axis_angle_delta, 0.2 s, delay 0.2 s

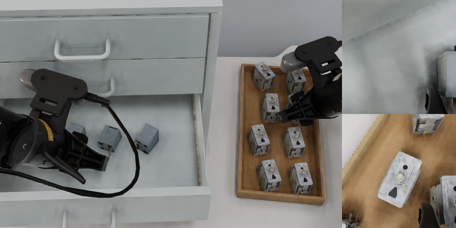R 552 -243 43, 45 22 -87, 41 -91 -1, 41. L 420 133 120, 47 -17 -87, -35 -94 -1, 32. Camera -1 -3 765, 60 -1 -80, -1 -100 1

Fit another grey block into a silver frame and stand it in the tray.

right position: 0.1 0.1 0.1; rotation: 0.04 -0.84 0.54 0.2; gripper: 3.7
left gripper: 2.8
